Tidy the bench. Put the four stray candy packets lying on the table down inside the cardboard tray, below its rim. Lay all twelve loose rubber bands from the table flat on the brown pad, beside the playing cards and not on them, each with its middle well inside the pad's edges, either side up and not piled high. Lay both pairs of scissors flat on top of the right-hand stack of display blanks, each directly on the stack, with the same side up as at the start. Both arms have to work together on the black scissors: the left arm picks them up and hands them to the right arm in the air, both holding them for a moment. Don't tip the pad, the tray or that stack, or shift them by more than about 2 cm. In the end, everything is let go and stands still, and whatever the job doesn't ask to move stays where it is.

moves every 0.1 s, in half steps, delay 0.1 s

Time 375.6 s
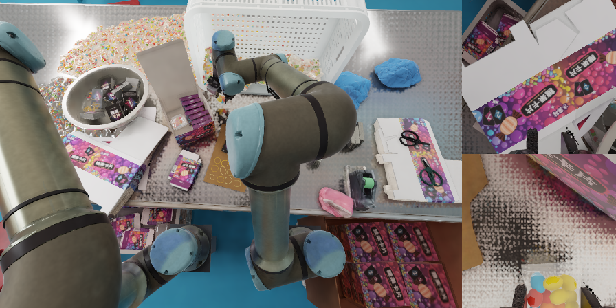C569 R487703400493600504415492551042 L367632319500600500442500582020

hold
hold
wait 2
R501482498499504498490
R505462495499510498490
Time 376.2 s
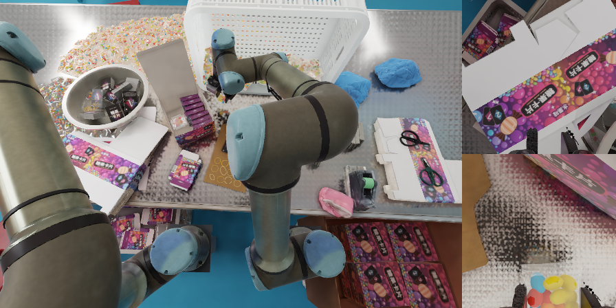C569 R488701400494600504415493553042 L367632319500600500442500582020

R506414484497526495490
R506380476494536491490
R471372458492548492490
R436390446494552493490
